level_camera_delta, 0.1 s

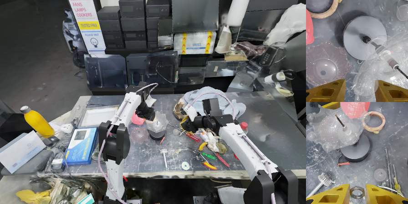R 137 610 444, -61 65 45, 61 1 79, 14. L -46 662 519, 24 96 13, 87 -15 -46, 28. Camera 842, -2 71 70, 100 3 0

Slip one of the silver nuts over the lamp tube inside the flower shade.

R493487504501502497497 L490466502505498500499
